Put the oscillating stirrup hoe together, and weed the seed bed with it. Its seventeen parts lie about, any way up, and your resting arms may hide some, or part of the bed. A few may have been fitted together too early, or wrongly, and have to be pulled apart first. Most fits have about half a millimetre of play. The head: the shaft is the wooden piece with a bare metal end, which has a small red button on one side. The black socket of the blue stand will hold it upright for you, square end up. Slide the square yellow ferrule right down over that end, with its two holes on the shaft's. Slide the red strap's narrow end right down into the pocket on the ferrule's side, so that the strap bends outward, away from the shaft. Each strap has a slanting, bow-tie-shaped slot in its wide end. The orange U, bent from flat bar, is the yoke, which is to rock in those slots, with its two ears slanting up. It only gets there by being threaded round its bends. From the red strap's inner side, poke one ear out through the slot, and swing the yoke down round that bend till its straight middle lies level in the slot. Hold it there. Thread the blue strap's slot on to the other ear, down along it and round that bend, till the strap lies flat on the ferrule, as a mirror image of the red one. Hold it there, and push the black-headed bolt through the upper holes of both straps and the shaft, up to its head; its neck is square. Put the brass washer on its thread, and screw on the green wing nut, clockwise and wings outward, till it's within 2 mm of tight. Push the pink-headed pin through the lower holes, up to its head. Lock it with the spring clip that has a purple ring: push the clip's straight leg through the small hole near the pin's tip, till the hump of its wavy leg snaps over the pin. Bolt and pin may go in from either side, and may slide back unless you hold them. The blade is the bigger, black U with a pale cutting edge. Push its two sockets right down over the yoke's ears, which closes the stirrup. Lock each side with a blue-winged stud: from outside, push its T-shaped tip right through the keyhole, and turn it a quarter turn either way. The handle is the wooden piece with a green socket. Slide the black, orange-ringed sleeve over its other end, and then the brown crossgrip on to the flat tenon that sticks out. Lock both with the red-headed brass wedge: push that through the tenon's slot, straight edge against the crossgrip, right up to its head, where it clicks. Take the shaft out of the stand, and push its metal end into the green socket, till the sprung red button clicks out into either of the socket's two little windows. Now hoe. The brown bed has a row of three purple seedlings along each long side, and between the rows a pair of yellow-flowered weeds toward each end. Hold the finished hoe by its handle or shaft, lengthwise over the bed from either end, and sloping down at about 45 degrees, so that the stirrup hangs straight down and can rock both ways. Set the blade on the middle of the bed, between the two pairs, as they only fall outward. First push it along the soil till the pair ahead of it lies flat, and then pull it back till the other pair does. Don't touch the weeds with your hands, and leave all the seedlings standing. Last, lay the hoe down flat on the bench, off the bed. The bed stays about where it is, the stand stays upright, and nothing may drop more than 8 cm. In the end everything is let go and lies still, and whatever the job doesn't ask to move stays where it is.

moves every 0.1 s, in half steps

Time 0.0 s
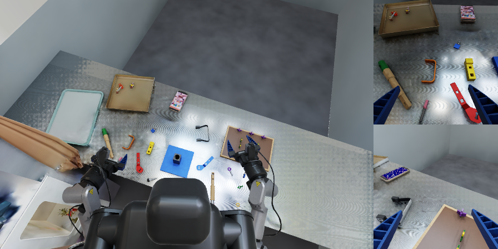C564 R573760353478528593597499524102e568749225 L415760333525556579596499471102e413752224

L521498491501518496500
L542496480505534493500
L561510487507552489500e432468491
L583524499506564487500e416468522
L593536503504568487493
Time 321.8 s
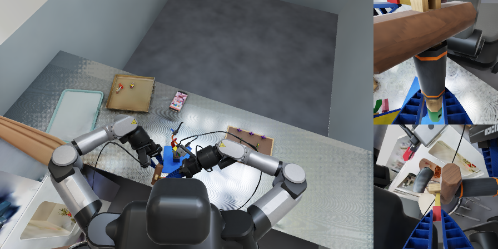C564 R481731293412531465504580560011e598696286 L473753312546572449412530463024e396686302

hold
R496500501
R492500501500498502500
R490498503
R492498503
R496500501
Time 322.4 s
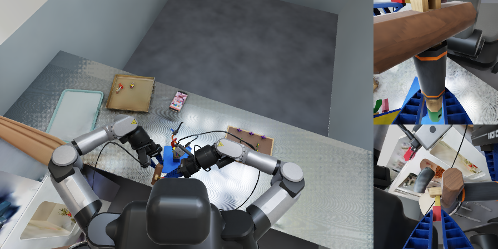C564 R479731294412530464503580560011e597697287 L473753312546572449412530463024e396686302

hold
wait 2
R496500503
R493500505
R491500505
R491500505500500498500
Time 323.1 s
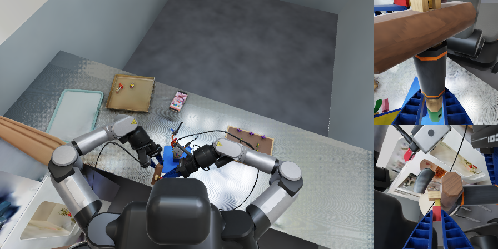C564 R477731294412531464503580560011e595697289 L473753312546572449412530463024e396686302

R488500504
R486498504
R490498503
R492498503
R490498503
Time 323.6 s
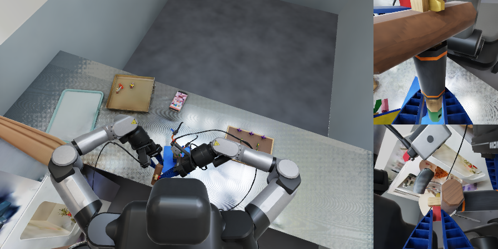C564 R475730295412531464504580560011e594697290 L473753312546572449412530463024e396686302

R490498503
R494498503
hold
hold
hold
R500500500500502500514
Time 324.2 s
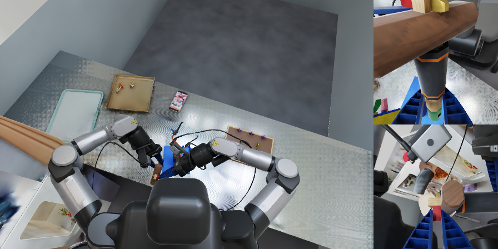C564 R474730295412531464504580560013e593697291 L473753312546572449412530463024e396686302

R502500500500502500507
R506502499
R506504501
R506502499
R506502499
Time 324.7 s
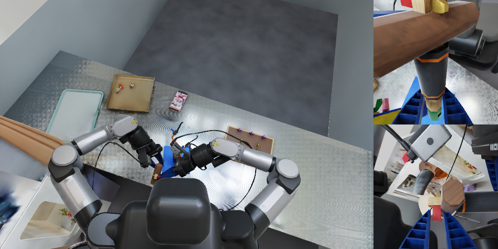C564 R474730295412531465504580560018e594697290 L473753312547572449412531463024e396686302

R508500501
R512498502
R523492507
R532490512
R532490514500500500506
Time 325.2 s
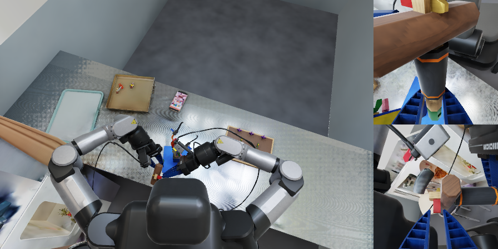C564 R479729297412531464504580560019e596696289 L473753312547572449412530463024e396686302

R532492514500500500506
R519496507
R508500503
hold
hold
R533492504496502501500
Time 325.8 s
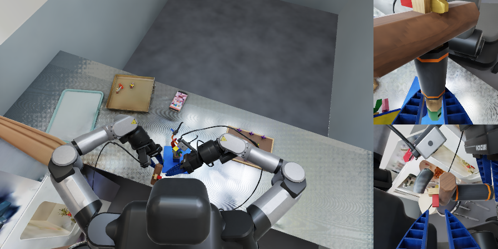C564 R483727298412531464504580560023e598695286 L473753312547572449412530463024e396686302

R564486507492504501500
R592494520475516506500
R606500524457526510500
R597518527445534512500
R579526527439538513500
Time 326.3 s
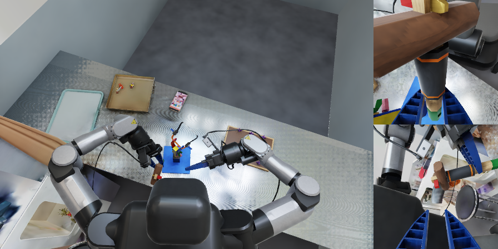C564 R505726303404512475504596529023e607694272 L473753312547572449412530463024e396686302

R562536522435538513500
R551540519435538513500e517530447
R541540517435536513509e513532448
R533540522435538515509
R525542521435538515509
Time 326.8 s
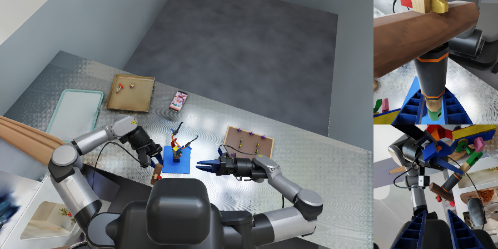C564 R516735310401493510491595471032e611700260 L473753312547572449412530463024e396686302

R518544516435536515506
R512546514435536515508
R508548515435536515506
R500548514436534517508
R496548515438534517505
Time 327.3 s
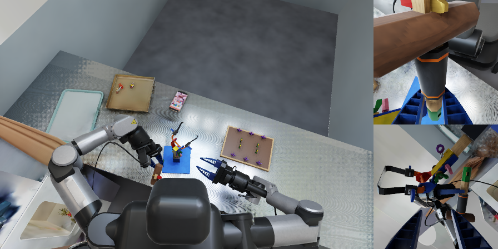C564 R518747317412496547461561431044e611704250 L473753312547572449412530463024e396686302

R486548516438536517508
R478550519438536517506e493536448
R462548519440534516507e482560440
R457544524444532516500
R454530520460524514500
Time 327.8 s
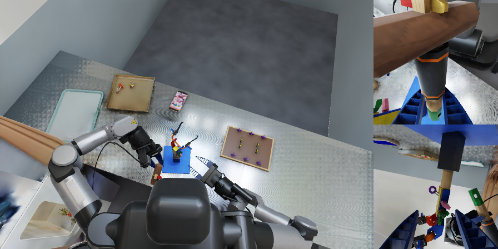C564 R510761323429519568434515427054e605718236 L473753312547572449412530463024e396686302

R458522520473518510500
R462518519481514509500
R469514523485514508500
R461516524491510505500
R453514525495508505500e408554489
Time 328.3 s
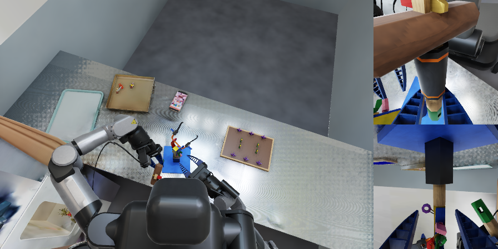C564 R499767327435526571426501432054e580741218 L473753312547572449412530463024e396686302

R470510514496504503500
R488498504
hold
hold
hold
hold
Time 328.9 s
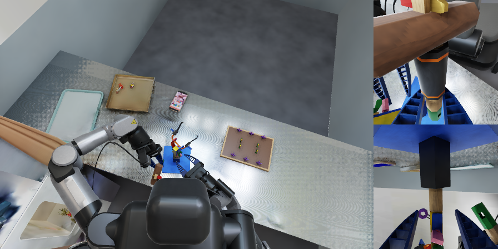C564 R496767329435526571426499433054e574745218 L473753312547572449412530463024e396686302

R493504511500500500486
R485506520500500500486
R479506525502500500492
R481504521
R486504514
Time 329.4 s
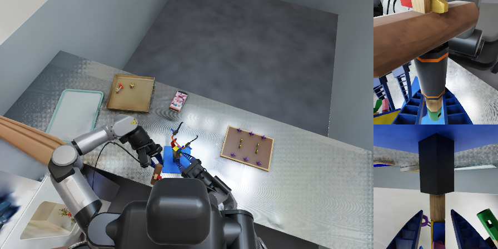C564 R493769333436526572426500433041e570748221 L473753312547572449412530463024e396686302

R488502512
R489502512
R489502512
R489504510
R489504510
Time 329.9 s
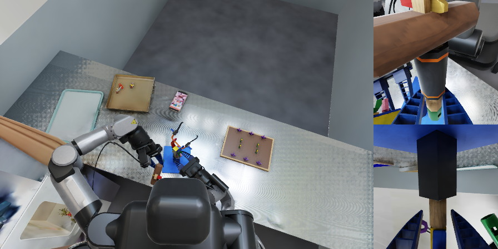C564 R490770336436526572426500433041e567749224 L473753312547572449412530463024e396686302

R491502507
R495500505
hold
hold
hold
R498500500500500500460
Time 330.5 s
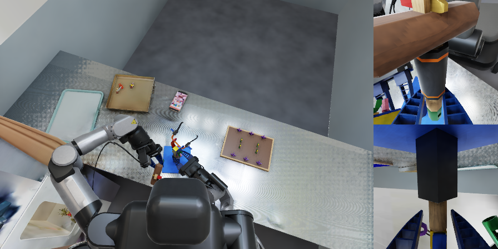C564 R490770336436526572426500433033e566750225 L473753312547572449412530463024e396686302

R498500500500500500460
R500500500500500502475
R500500500500500502478
R500500500500500500478
R500500500500500500477
